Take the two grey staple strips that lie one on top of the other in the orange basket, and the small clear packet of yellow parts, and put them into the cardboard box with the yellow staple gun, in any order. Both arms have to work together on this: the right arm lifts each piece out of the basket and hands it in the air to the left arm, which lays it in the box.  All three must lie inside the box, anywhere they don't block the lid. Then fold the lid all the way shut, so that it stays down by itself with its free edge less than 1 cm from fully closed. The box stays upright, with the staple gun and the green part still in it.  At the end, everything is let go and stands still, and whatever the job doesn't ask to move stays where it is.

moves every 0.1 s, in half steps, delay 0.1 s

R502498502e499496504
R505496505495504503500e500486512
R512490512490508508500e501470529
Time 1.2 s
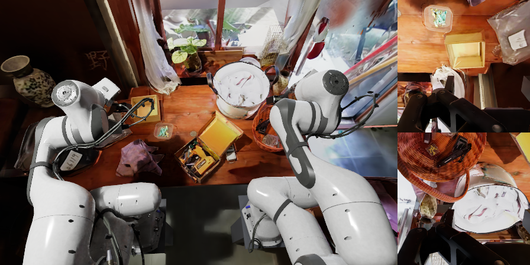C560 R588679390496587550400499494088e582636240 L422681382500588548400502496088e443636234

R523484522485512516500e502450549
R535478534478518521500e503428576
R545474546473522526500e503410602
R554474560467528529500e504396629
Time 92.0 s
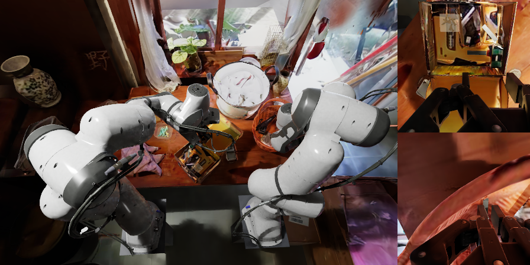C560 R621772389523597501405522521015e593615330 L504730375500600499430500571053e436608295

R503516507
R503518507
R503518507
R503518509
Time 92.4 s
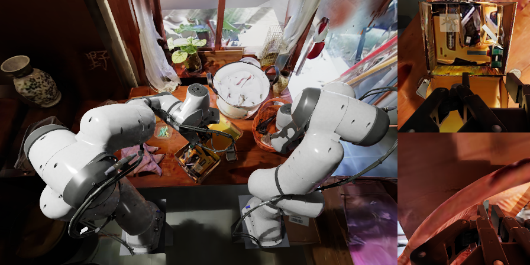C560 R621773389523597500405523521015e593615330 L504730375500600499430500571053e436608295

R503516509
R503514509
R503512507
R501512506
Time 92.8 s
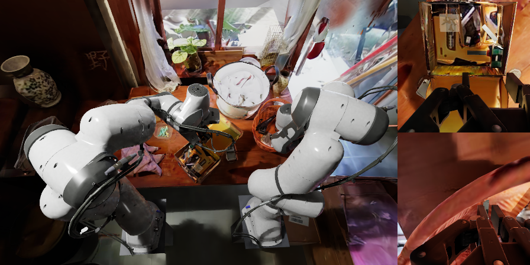C560 R621774389524597500405523522015e593616331 L504730375500600499430500571053e436608295

R501512506
R499512506
R499512506
R499512504
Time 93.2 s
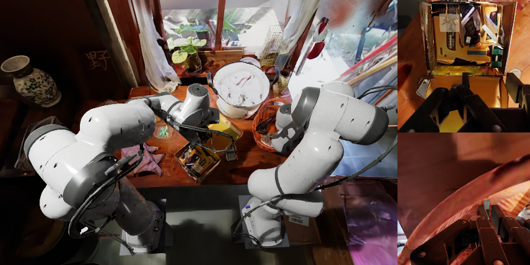C560 R621774389524597500405523522015e593616331 L504730375500600499430500571053e436608295

R499512504
R497512504
R498512502
R498508502
R498502502
R495502503499500506500
R491502503501500508500
R487502504500500510500
R485502505500498512500
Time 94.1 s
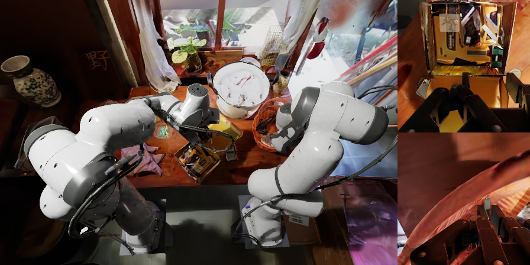C560 R621774390523597500405522523015e594616331 L504730375500600499430500571053e436608295

R483502503500496514500
R481502503502496514500
R484504499500496510500
R486504498501498508500
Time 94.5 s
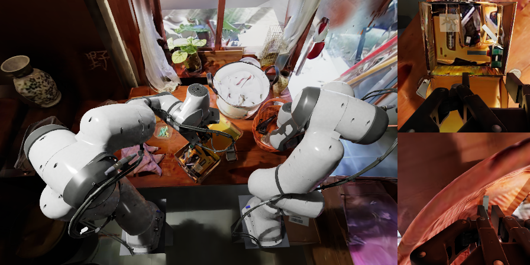C560 R620774391519598500404519523015e594616332 L504730375500600499430500571053e436608295

R487504496501498506500
R487506496501498506500
R487506496501498506485
R487506496501498506485
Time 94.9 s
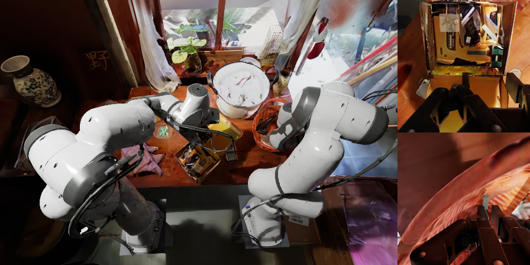C560 R620774391519598501404519523012e594616332 L504730375500600499430500571053e436608295

R487506494501498506488
R489504494499498506493
R489504494499498506493
R489504494499498506493
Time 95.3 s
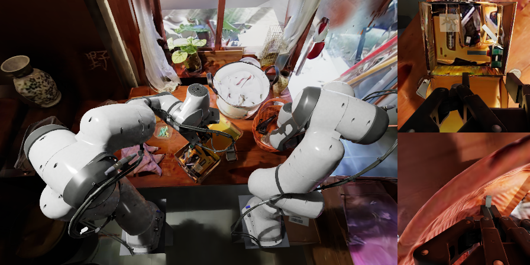C560 R620774391518598501404517523007e594616332 L504730375500600499430500571053e436608295

R489504492
R489504492
R489504492
R489504492
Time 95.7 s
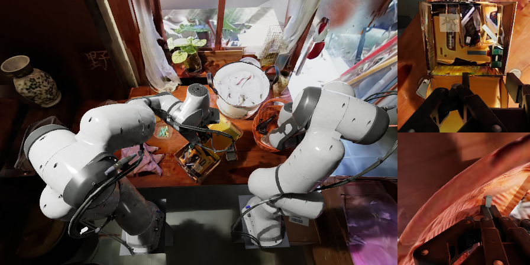C560 R620774391517598501404517522007e594616332 L504730375500600499430500571053e436608295

R489504492
R489504492
R491504492
R491504492
R491504492
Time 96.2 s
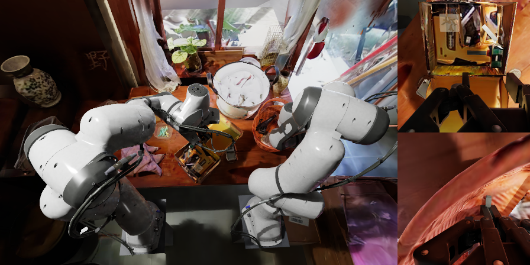C560 R620774391517599501404516522007e595616332 L504730375500600499430500571053e436608295

R491504492
R491504492
R491504492
R489502492500498500493
R489500492
R489494492501498494493
R487488494502500490493
R487482494505500485493
R487474494507502481493
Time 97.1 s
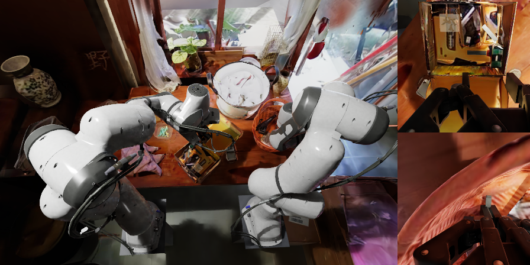C560 R619774392519598502404518521007e594616332 L504730375500600499430500571053e436608295

R491466492512500476493
R493458493515500474493
R497450495519498473493
R502442500523498472493
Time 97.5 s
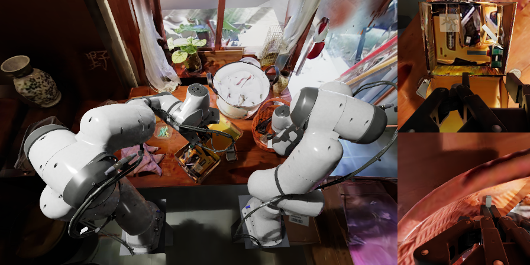C560 R616773391527596507405525520007e592615330 L504730375500600499430500571053e436608295

R506434503523498472493
R508428503523498474493
R510418504520498479493
R510410502517496483493
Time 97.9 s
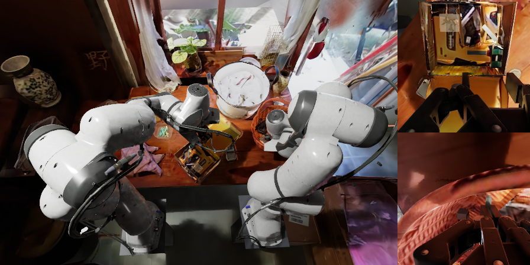C560 R614768391535593515407531519007e589613325 L504730375500600499430500571053e436608295

R509396495515494486493
R506386487510490488493
R498376477508490491493
R489372470505492493493
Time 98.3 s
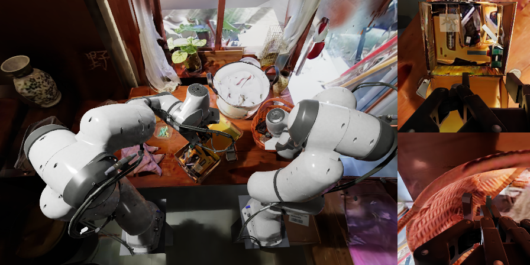C560 R614759392535591520407532518007e586610315 L504730375500600499430500571053e436608295

R485384467505492493493
R476388461505494493493
R469392458505496495493
R465394457
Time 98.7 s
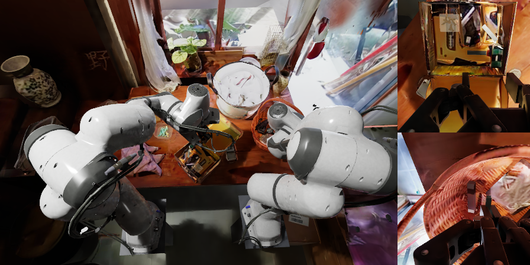C560 R610744390536591522407534515007e581609291 L504730375500600499430500571053e436608295

R454396460502500500493 L500498502501500496500
R448398460501504504493 L498498502499498494500
R451414467501504506493e549556360 L498496502499498494500
R440422471496510513493e558546400 L496492501496496487516
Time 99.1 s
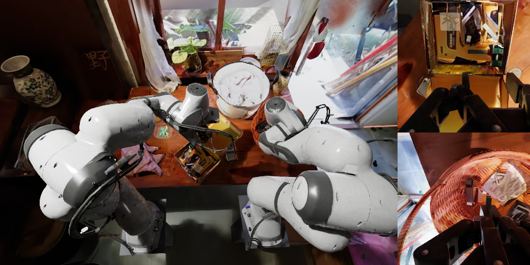C560 R604731386536591521407534516007e582614273 L504730376502600499429502571053e436608295

R431432476490516521493 L494486499493494481516
R446446484491514519493 L494488499495496483514
R442448494488516522493 L492480497494492477500
R438452495483522527493 L493476495491490470500
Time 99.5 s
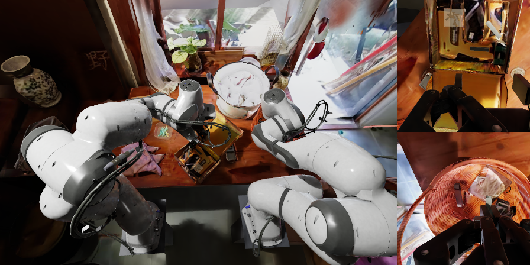C560 R594725383529595515406526522007e588617265 L504729377510599495427511568069e434609295

R425450497478526533493 L491472492488488461500
R416448502476528534493 L487470492487488457500
R414450505476530534493 L486468489487486457500
R413452507474532534493 L488468488487486457500
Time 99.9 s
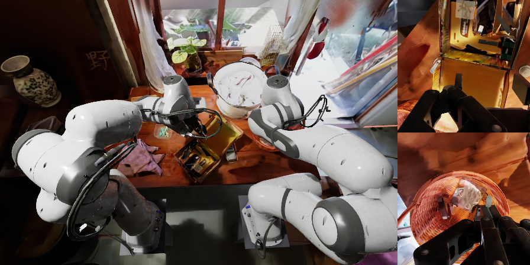C560 R582719382513599503406511532007e591616268 L502725379530595489427530561069e430609295

R414452505472534534493 L490468486485486457500
R414452505472536534493 L493466483483488456500
R412450505472536534493 L493466483483488456500
R412450505472536534493 L495466483483488456500
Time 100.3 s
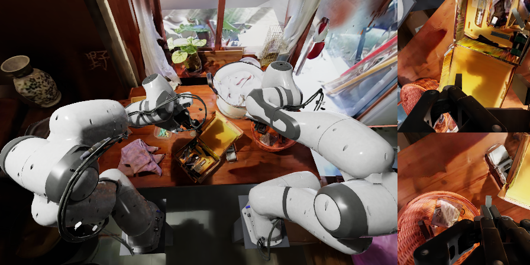C560 R570714383496600492410500544007e592614275 L501722381548587487430547553069e424610294

R412448505472536534493 L495464481483488456500
R412448503472536534493 L495464481481488456500
R414448503469534535493 L497464481482488454500
R415450501469534535493 L497464483482488454500
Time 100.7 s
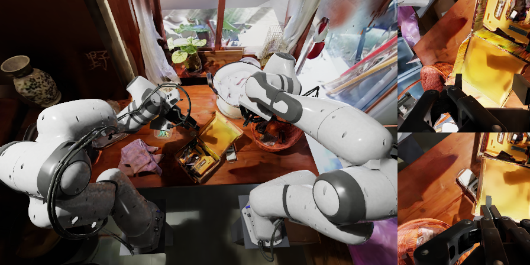C560 R554708383473595482421488560007e592612282 L499717381569571485439568542069e419611294

R419456500469534535493 L496464485484488455500
R421460500470534533493 L496464485483490456500
R423464499470532533493 L498464486483490456500
R425466497472532534493 L498464487481488456500
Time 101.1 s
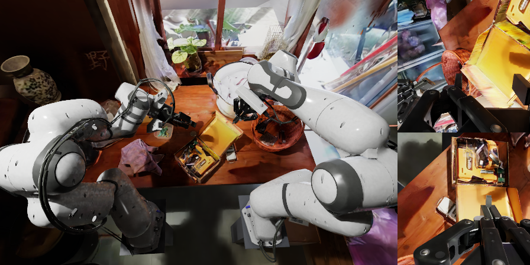C560 R542704384452585478435483574007e592611286 L497712382584553486454582532069e415612295

R425466497471532536493 L498466489481488456500
R426466495469532535493 L498468489481488456500e495502517
R426470493469532535493 L495470491481488456500e504500523
R426472491469532537493 L495474491481490458500
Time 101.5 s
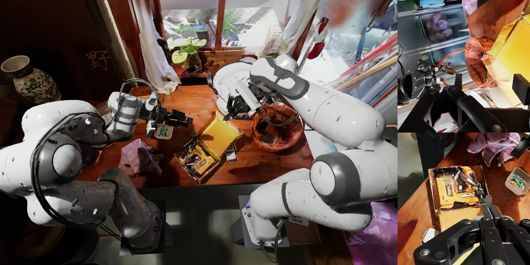C560 R531701385434572477450482585006e592610290 L496706383595530490472594522069e413613298

R425474489471532538493 L495478493481490458500
R426474491471532536493 L497480495481490460500
R426474491471532536493 L497480495481490460500
R426474493471532536493 L497482495483490460500
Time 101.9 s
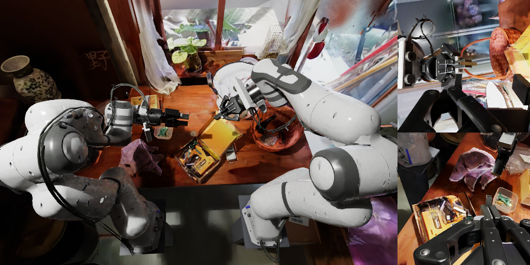C560 R520699385419555481467485593006e592610292 L494701384600507496493599513069e416612303

R426474493473532536493 L499482494482490462500
R426474493473532536493 L499484494482490462500
R432474492474528534493 L510488492483494469500
R439474491476526532493 L518492491486496475500
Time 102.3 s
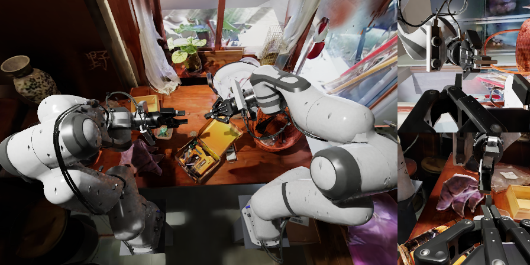C560 R509697385408538489485492599006e593610293 L492697386599486504514599506069e421612310

R455476492481520525493 L536492490490500486500
R467478492486514520493 L545486488492500488500
R479480492494508513493 L545488484493502491500e504500501
R487480494496504510493 L546492482495504495500e504498499
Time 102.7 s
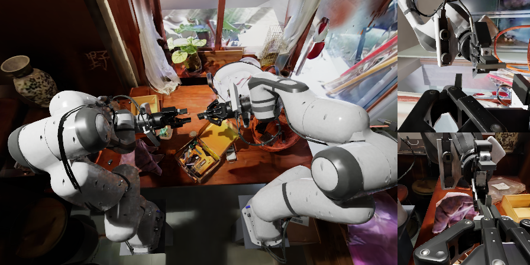C560 R504696385404529496495500600006e593610293 L497695387598480506520598504069e425612313

R491480494499500508493 L540496481494504497500
R493480493501498506493 L529500483494504499500
R493480493501498506493 L525504484494502499500
R493480493501498506493 L521506485494502501500
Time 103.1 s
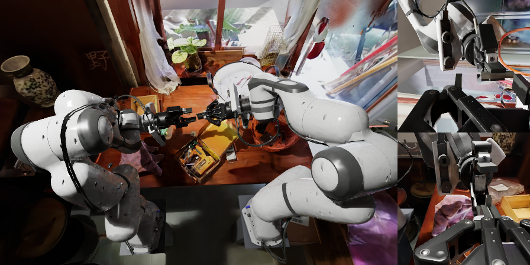C560 R503696385404528496496500600006e593610294 L502694386598478505521598504069e426612313

R495480493 L523506486494502501500
R497482493 L523504486494502501500
R499484496 L523504486494502501500
R497486493 L523502486494504499500
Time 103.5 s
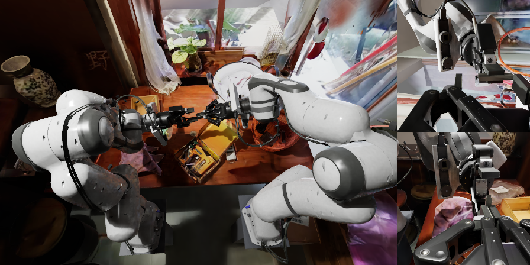C560 R503695385404526496496500600006e594610293 L504694387598479506520598504069e427612313

R499492494 L519502485494504499500
R501498496 L513502484494504499500e480502497
L511504484494504499500e480502497
R502504498 L511504484494504499500
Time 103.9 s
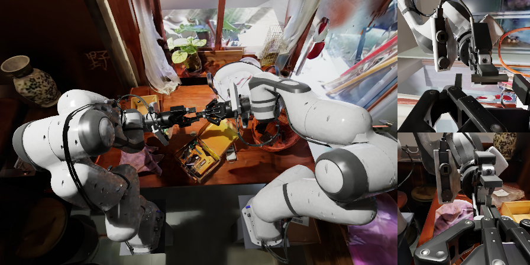C560 R502693385403525495495499600006e595610293 L505694387598479506521598504069e427612313

R502504498 L511504484494504499500
L509504485494502499500
L506502487494502499500
L504500489
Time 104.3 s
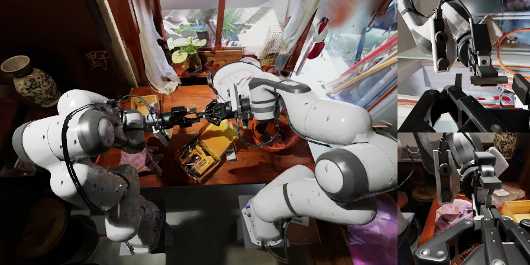C560 R502694384403525495495499600006e595610293 L506695386598480506520598503069e426612313

L503496492
L501496496
hold
hold
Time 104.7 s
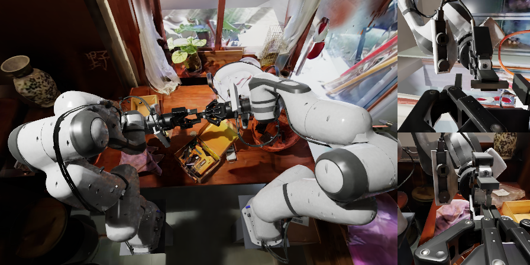C560 R502694384403525495495499600006e595610293 L507694385597478506522598501069e423612312

L496502499
L496504497
L498504498
hold
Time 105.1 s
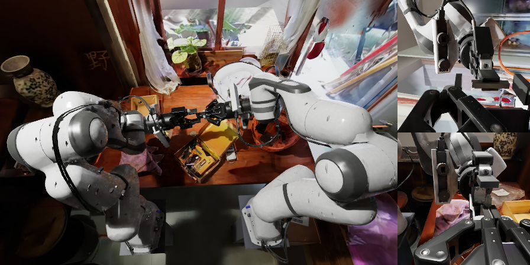C560 R503694384403525496495499600006e595610293 L506694385597478505522598501069e423612312

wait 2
L502502502
L502504502
L503504505
L505504505
L505500505
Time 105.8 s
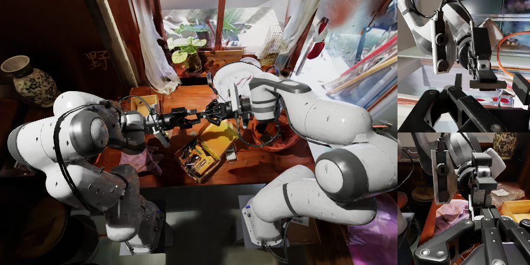C560 R503694385403525496495499600006e595610293 L506695384598480505520598501069e424612312

L503498505
L503494507500500498460
L501494506500500498460
L501492506501500496460
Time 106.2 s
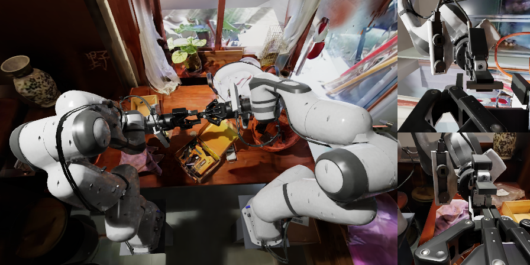C560 R503694385403525496495500600006e595610293 L507695384598480505520598501057e425612313

L501494506500500498460
L503498505500498500460
L503500505500498500460
L501500504500498500460
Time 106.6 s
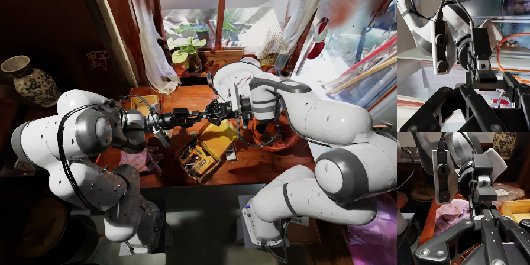C560 R503694385403525496496500600006e595610293 L507694385598479504521598501046e426612313

L501500504500498500460
hold
hold
R496500497
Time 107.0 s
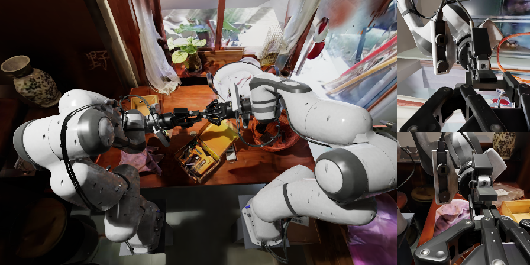C560 R503694385403525496496500600006e595610293 L507694385598479504521598501046e427612314

R496500497
R496500497
R494500497
R494500497
R494500497
R494500497
R494500497
R494500497
R494500497
R494500497500498498514
R494500497500498498514
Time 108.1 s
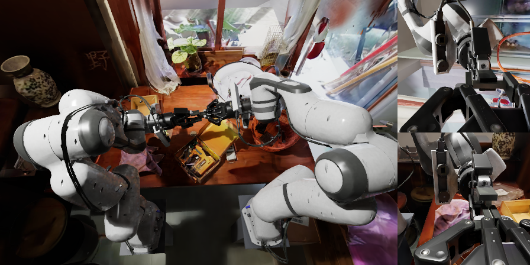C560 R503694385403525496496500600006e595610293 L507694385598479504521598501046e427612314

R494500497500498500514
hold
R505500505
R505500505
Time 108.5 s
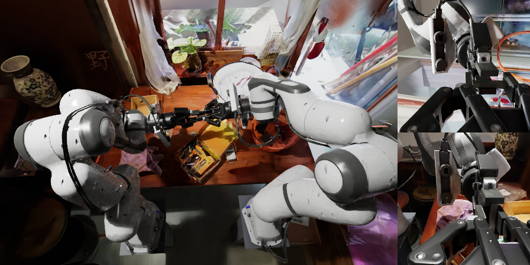C560 R502694384403525495495500600020e594610293 L507695386598479505521598501046e427612314

R505500505
R505500505
R505500505
R505500505
R503502505 L499500496
R504500503 L499500494
R504500501 L497500493
R514498500 L483502493
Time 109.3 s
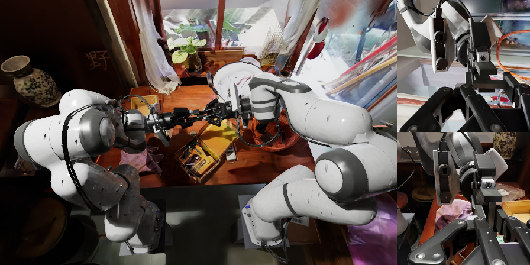C560 R503694385403525496496500600020e595610293 L507695386598479506521598501046e427612313

R526494501 L469506493
R553488501501500496500 L455510490503504505490
R575482501501500492500 L447512487505506507490
R591474500500502486540 L458510483508510514490
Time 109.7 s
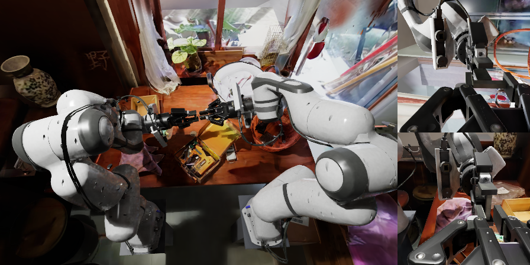C560 R508694385404527495495500600020e596611291 L502697386598482506518598501046e426612313

R598468497501502482540 L471512481511512520490e462500463
R587466493503502482540 L482510485510512522490
R587468491503502480540 L492504486510512524490
R589472489502502476540 L496498485510512524490
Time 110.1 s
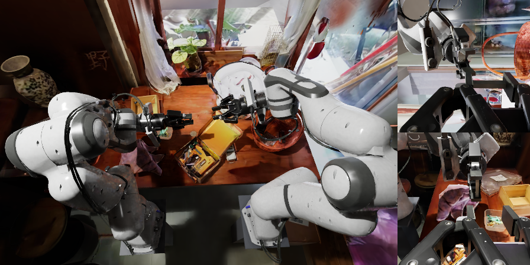C560 R522691386407537495495500600052e598612284 L498701384600494500506600506046e422612308

R587476489502500474536 L501496484510512524490
R591474491503500472526 L501496484510512526490
R593474492503500472516 L503498482509512528490
R588476493503502472507 L503500480507512528490
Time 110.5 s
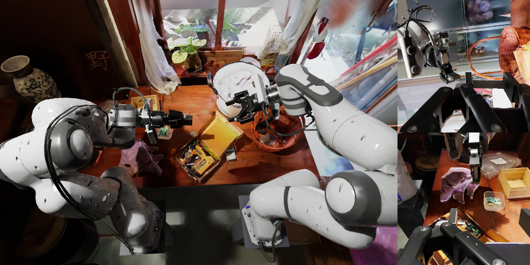C560 R536689385413550495495500600089e598614276 L498702383599509495491599513046e416612301

R590478493503502472500e475508459 L504504478509514532490
R592478494503500470500e472506465 L504510474510516536490
R564482493502500478500 L504508478505512527490
R545486496501500482500 L504510476507512530490
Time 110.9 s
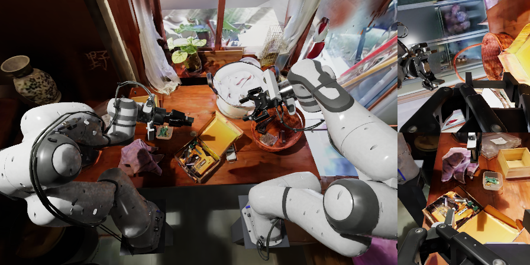C560 R548686385420559496496500600088e597615272 L498703381596525491478595521046e412613295

R531490495501500484500 L502516474508514534490
R519494495500498488500 L505520470509516540490
R509494495501498492500 L505520468511516542490
R503494494 L506522467511516544490
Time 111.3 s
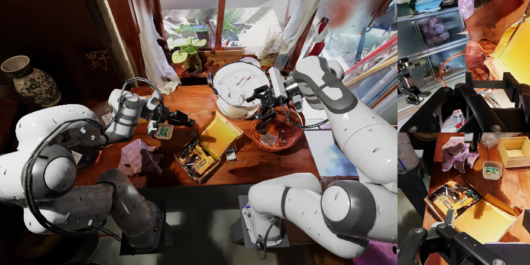C560 R554685385423564496496500600088e596616271 L499705380590543488462588530046e412613290

R501496494 L504524466511516544490
R499496494 L507532463511516544490
R499496496 L509538459508516546490
R499496496 L514550456508516546490
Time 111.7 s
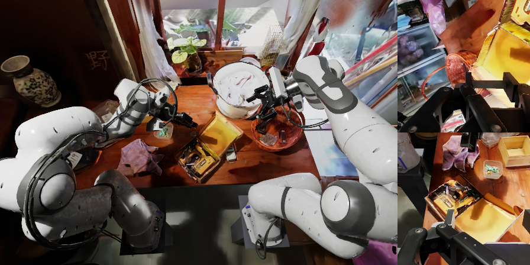C560 R554685385424565496495500600088e595616271 L500707377574566486445571543046e414613285

R498496498 L516560452508514548490
L517568448510514548490
L515572448510514548490
L515576448510514548490
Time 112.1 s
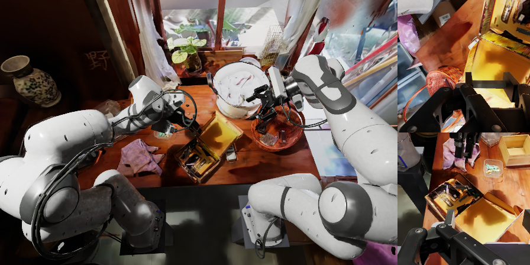C560 R554685384425566496495500600088e594616270 L503712374558580488435555552046e417612283

L513578449508514550490
L513580451508514550490
L512582455509514552490
L509580459508512548490
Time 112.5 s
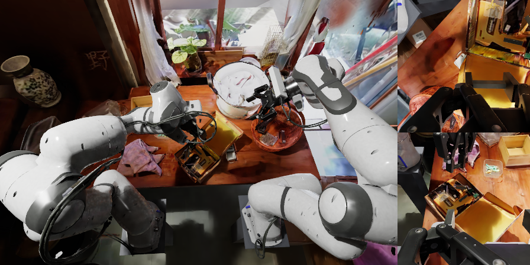C560 R554685384425566496495500600088e594616270 L507719368538592493429534562046e422611283

L505574462507510544490
L500566467503508539490
L494552477499504528490
L493544481498504524490
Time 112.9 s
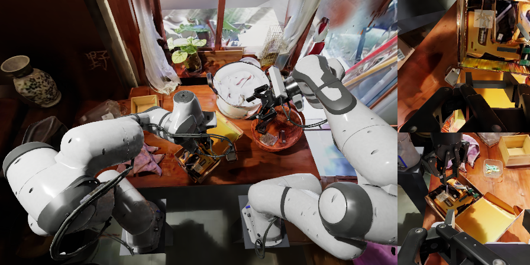C560 R554685384425566496495500600088e594616270 L511727364518598498428514569046e429610284

L493540484498502522490
L493538484498502522490
L495538483498502522490
L493536484497502520490
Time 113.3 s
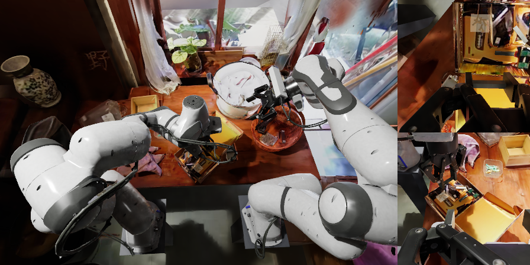C560 R554685384425566496495500600088e594616270 L512730362511599501429507570046e432609286

L492536486497502520490
L492536486497502520490
L490532488495500517490
L490528488496498513490
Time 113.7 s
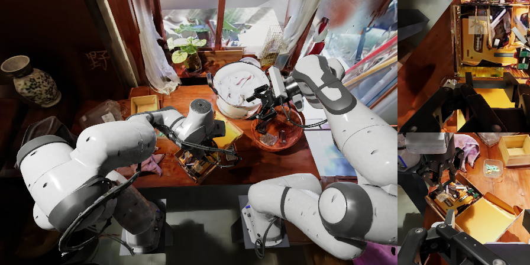C560 R554685384425566496495500600088e594616270 L512731362506600503430502572046e434609287

L488524490494498511490
L485522491494498509490
L485522491492498509490
L485522491492498509490
